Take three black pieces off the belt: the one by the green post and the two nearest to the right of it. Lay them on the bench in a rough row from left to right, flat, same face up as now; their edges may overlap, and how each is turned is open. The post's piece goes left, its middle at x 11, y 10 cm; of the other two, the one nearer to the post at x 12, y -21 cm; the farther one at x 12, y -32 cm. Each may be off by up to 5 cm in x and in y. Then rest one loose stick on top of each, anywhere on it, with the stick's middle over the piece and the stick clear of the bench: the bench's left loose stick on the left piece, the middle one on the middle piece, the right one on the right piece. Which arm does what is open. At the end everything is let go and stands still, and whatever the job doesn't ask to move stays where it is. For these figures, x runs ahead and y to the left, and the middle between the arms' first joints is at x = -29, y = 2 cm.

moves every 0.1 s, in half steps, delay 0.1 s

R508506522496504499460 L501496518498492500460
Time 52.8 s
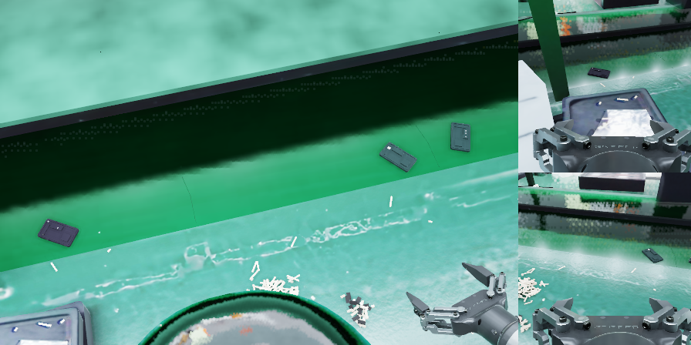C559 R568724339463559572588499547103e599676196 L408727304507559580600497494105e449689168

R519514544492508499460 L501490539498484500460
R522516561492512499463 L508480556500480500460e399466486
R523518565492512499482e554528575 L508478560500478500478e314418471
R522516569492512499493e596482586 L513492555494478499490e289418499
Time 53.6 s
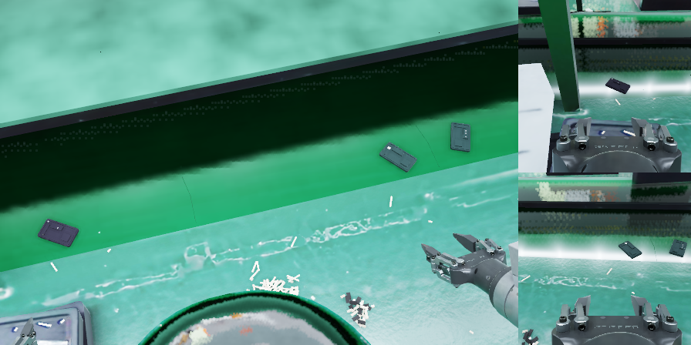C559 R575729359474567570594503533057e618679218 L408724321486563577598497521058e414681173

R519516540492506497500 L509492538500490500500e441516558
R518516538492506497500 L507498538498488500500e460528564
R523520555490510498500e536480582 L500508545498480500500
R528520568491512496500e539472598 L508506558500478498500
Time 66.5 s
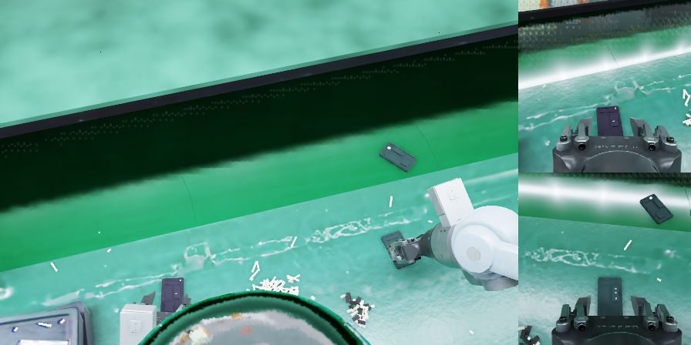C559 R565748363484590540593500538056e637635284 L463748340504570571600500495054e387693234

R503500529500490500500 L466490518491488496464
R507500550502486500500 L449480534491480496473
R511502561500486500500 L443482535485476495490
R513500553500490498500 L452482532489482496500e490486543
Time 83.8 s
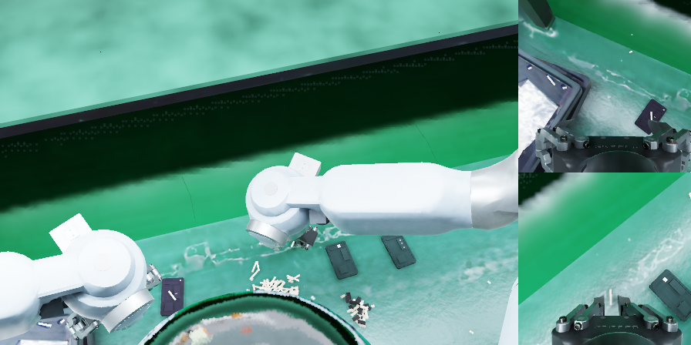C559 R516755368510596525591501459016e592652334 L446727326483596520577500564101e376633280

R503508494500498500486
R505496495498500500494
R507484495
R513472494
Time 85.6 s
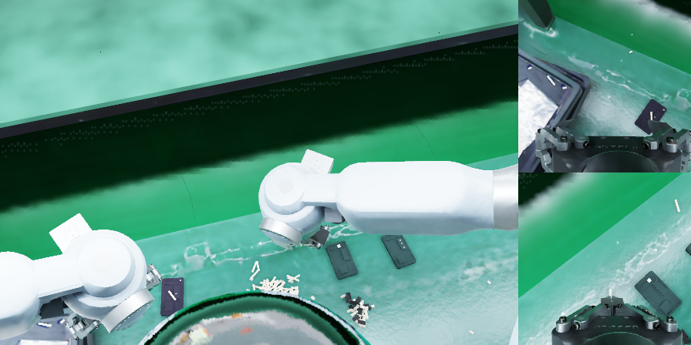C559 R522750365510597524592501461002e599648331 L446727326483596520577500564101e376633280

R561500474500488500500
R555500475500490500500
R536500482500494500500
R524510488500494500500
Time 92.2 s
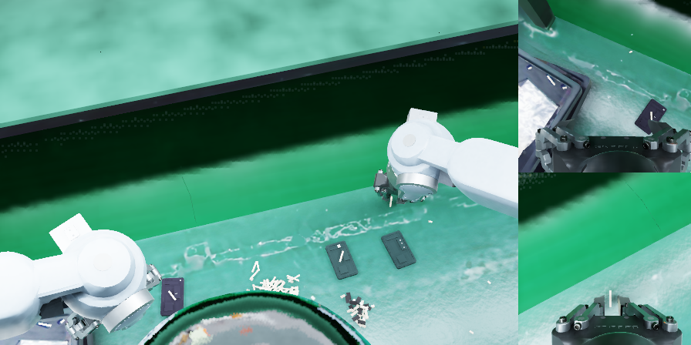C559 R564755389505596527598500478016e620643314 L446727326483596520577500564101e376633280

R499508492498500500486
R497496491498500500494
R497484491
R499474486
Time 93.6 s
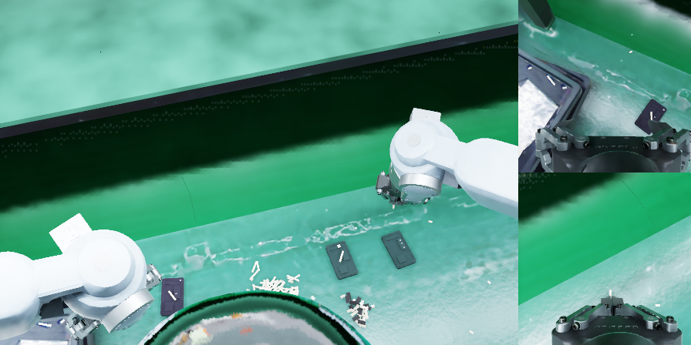C559 R564750386506596526598500478001e622642312 L446727326483596520577500564101e376633280

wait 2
R501498474
R501498449
R500500431
R500502421
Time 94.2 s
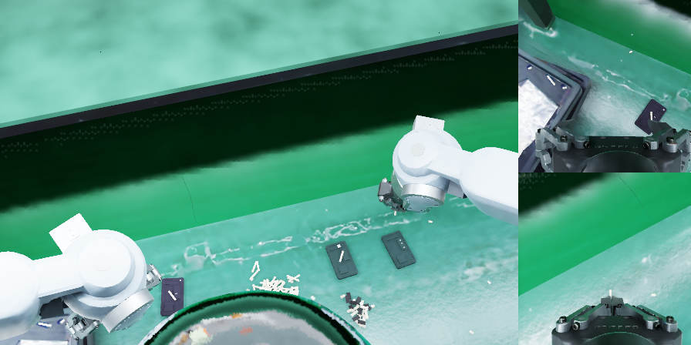C559 R564749380506596526597500478002e624641309 L446727326483596520577500564101e376633280

R498502418
R497512437
R498522453e512514478
R501520474e506514487
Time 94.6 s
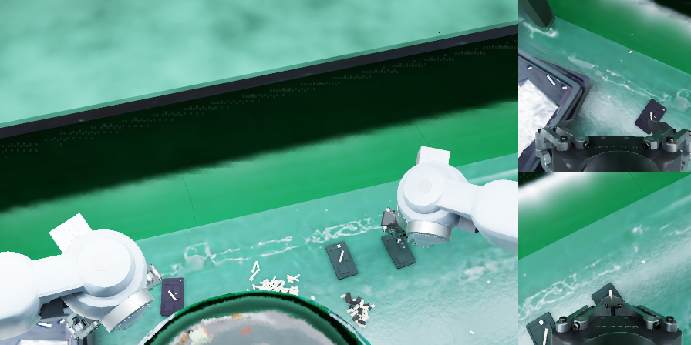C559 R564750367506596526598500478002e629640303 L446727326483596520577500564101e376633280

R500514488
R500506500500500500514
R498504500500500502511
R500488500500500500508
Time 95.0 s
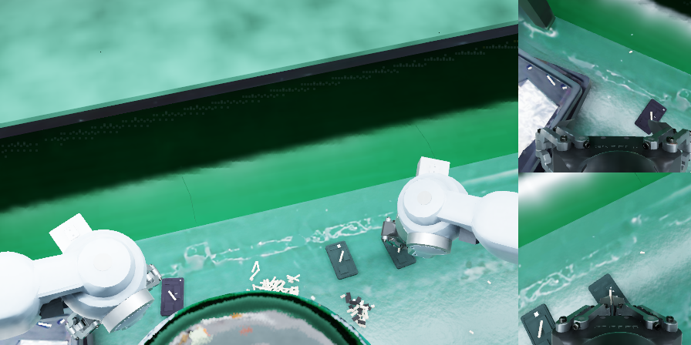C559 R564752365506596526598500478007e629642301 L446727326483596520577500564101e376633280

R502474500
R496464489502500500540
R490462474502500502540
R487454457500498502540
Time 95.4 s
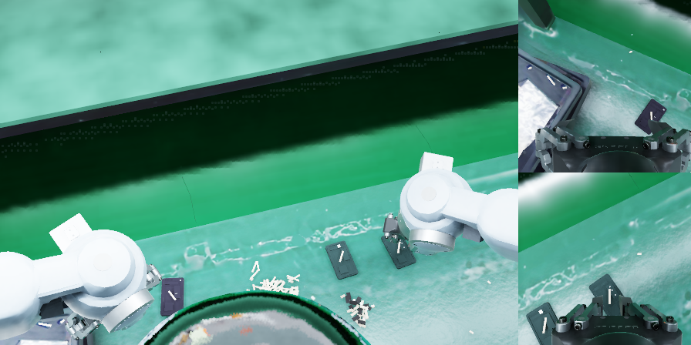C559 R564747363506596526597500478032e631640299 L446727326483596520577500564101e376633280

R486444453500498500540
R484446454500498500540
R483454458500498500538
R490474478500500500523
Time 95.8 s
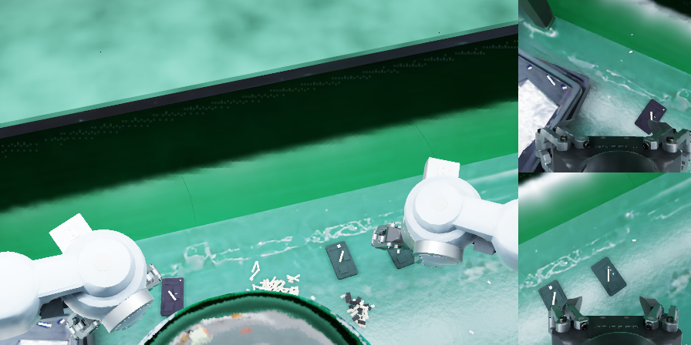C559 R562737354506596526598500478086e633638294 L446727326483596520577500564101e376633280

R495492493502500502511
hold
hold
hold
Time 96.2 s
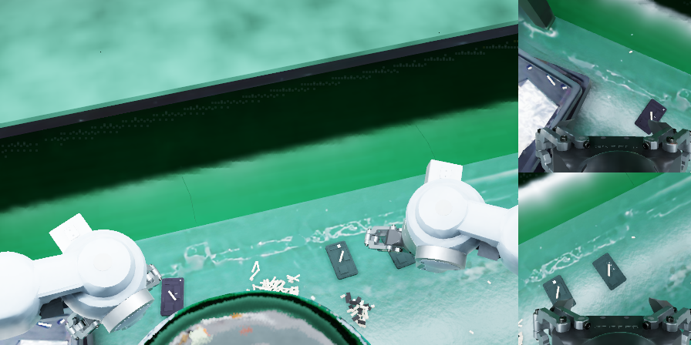C559 R561735352505596526597501478103e634637292 L446727326483596520577500564101e376633280

hold
hold
hold
hold
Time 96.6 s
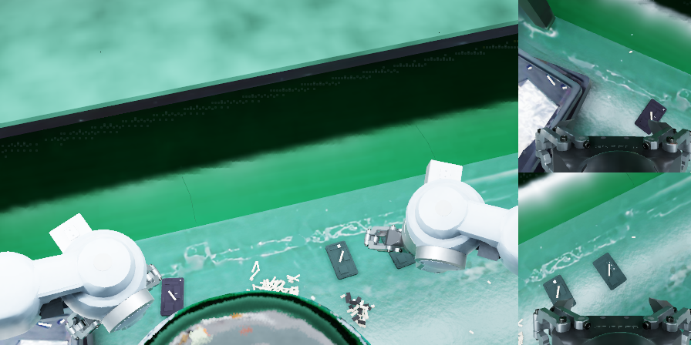C559 R561735352505596526598501478103e634637292 L446727326483596520577500564101e376633280

hold
hold
hold
hold
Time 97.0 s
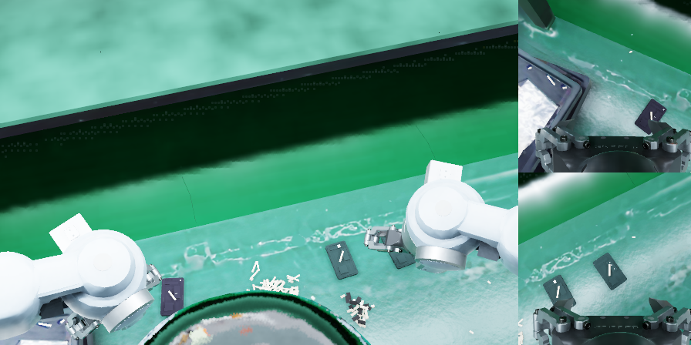C559 R561735352505596526598501478103e634637292 L446727326483596520577500564101e376633280

hold
hold
hold
hold
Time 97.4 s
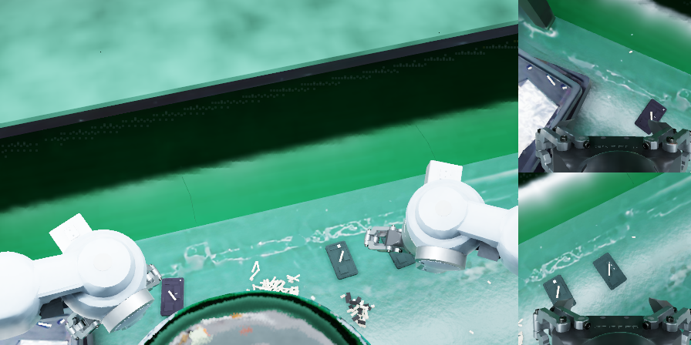C559 R561735352505596526598501478103e634637292 L446727326483596520577500564101e376633280

done
